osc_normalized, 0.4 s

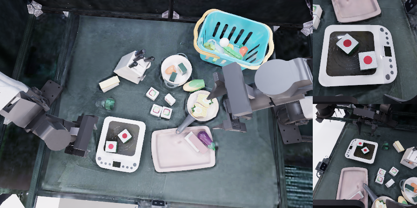R -60 -128 273, -13 73 -67, 99 16 -2, 74. L -123 243 60, -13 -61 -79, -99 16 4, 74. Camera -188 14 791, 27 1 -96, 5 -100 0

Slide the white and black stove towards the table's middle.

[0.000, 0.000, 0.000, 0.000, 0.000, 0.000, -1.00, 0.012, 0.098, 0.325, 0.005, -0.014, 0.004, -1.00]
